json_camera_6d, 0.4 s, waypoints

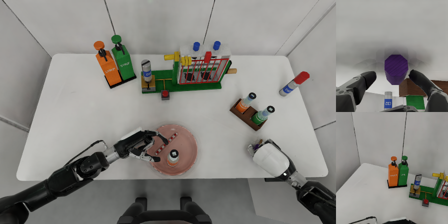R 365 153 706, 32 -23 92, -87 -46 18, 47, tips 4 115 185, 6 185 179, 0 118 110, -25 125 117, -49 124 113. L -23 129 600, 91 40 -14, 42 -82 38, 47, tips 5 116 191, 5 182 186, 10 119 114, 34 124 118, 58 125 113. Camera 717, 3 -40 -92
{"right": {"position": [0.365, 0.153, 0.706], "rotation": [-0.382, 0.855, 0.349, -0.868, -0.462, 0.182], "gripper": 0.047, "thumb": [0.004, 0.115, 0.185], "index": [0.006, 0.185, 0.179], "middle": [0.000, 0.118, 0.110], "ring": [-0.025, 0.125, 0.117], "little": [-0.049, 0.124, 0.113]}, "left": {"position": [-0.023, 0.129, 0.600], "rotation": [-0.034, 0.407, 0.913, 0.422, -0.822, 0.382], "gripper": 0.047, "thumb": [0.005, 0.116, 0.191], "index": [0.005, 0.182, 0.186], "middle": [0.010, 0.119, 0.114], "ring": [0.034, 0.124, 0.118], "little": [0.058, 0.125, 0.113]}}

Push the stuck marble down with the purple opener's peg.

{"right": {"position": [0.366, 0.152, 0.709], "rotation": [-0.382, 0.855, 0.350, -0.868, -0.462, 0.181], "gripper": 0.054, "thumb": [0.004, 0.115, 0.185], "index": [0.006, 0.185, 0.179], "middle": [0.000, 0.118, 0.110], "ring": [-0.025, 0.125, 0.117], "little": [-0.049, 0.124, 0.113]}, "left": {"position": [-0.023, 0.129, 0.600], "rotation": [-0.034, 0.407, 0.913, 0.422, -0.822, 0.382], "gripper": 0.054, "thumb": [0.005, 0.117, 0.191], "index": [0.005, 0.181, 0.186], "middle": [0.010, 0.119, 0.114], "ring": [0.034, 0.124, 0.118], "little": [0.058, 0.125, 0.113]}}
